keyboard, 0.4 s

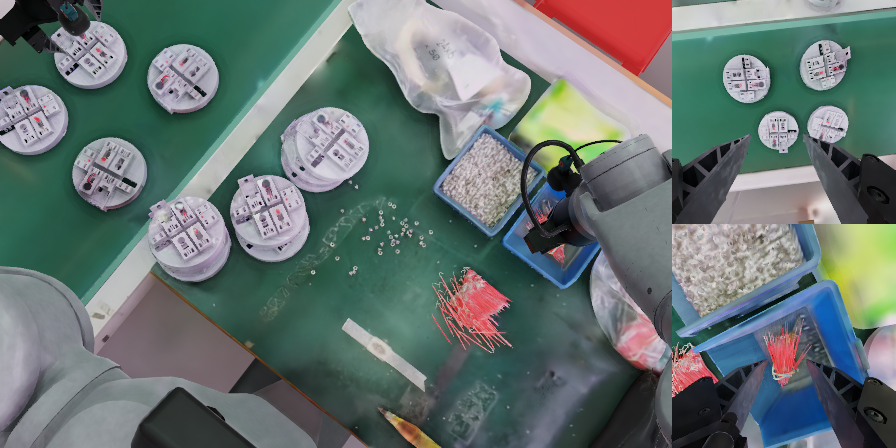R 309 933 168, 0 100 0, 90 0 44, 44. L -338 813 415, 1 100 0, -70 1 -72, 59. Camera 965, 0 98 19, 100 0 0

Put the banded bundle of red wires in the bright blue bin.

R> a1 r38 s1
